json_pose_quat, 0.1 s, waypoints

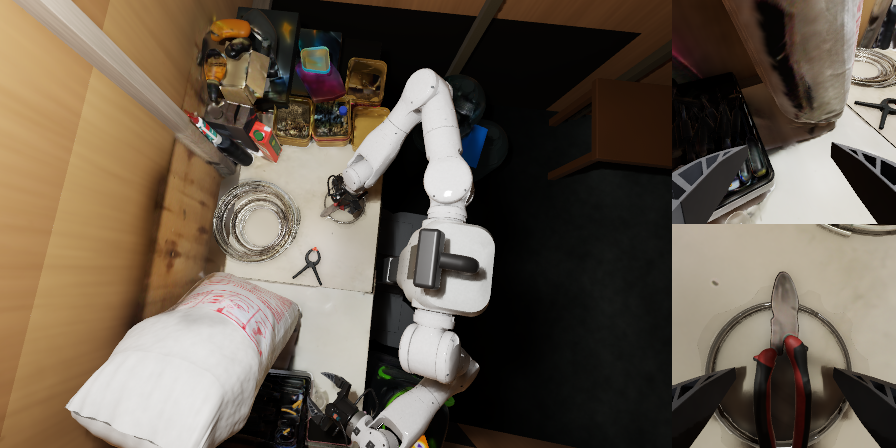R 269 -234 50, 19 17 -97, 66 -75 0, 89. L 250 421 222, 75 -27 -60, -36 -93 -3, 90. Camera 247 69 1360, 3 -15 -99, -99 -17 0
{"right": {"position": [0.269, -0.234, 0.050], "rotation": [0.046, -0.927, -0.350, -0.122], "gripper": 0.089}, "left": {"position": [0.250, 0.421, 0.222], "rotation": [0.069, 0.878, -0.172, 0.441], "gripper": 0.090}}

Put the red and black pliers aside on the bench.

{"right": {"position": [0.270, -0.234, 0.048], "gripper": 0.082}}
